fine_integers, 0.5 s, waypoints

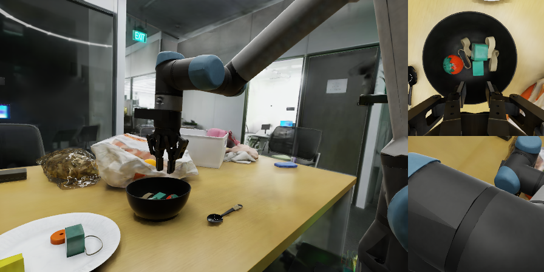R 520 129 118, 0 1 -100, 98 18 0, 30. Camera 95 492 276, 62 -77 -12, -77 -63 7
51955,12945,11769,-20011,-24101,-95,3020

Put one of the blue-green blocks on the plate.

52386,13313,4234,-19889,-24265,-49,3037
